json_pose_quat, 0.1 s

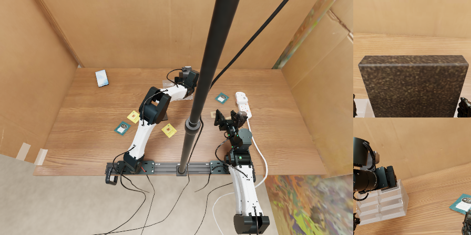R 242 -220 202, 99 15 -3, 13 -93 -35, 86. L 547 -22 119, 86 9 -50, 8 -100 -3, 85. Camera -170 41 899, 48 -1 -88, -1 -100 1
{"right": {"position": [0.242, -0.220, 0.202], "rotation": [0.175, -0.713, 0.073, -0.675], "gripper": 0.086}, "left": {"position": [0.547, -0.022, 0.119], "rotation": [0.034, -0.865, -0.029, -0.499], "gripper": 0.085}}

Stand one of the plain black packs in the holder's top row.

{"right": {"position": [0.242, -0.220, 0.203]}, "left": {"position": [0.498, -0.018, 0.149], "rotation": [0.016, -0.880, -0.036, -0.473], "gripper": 0.086}}
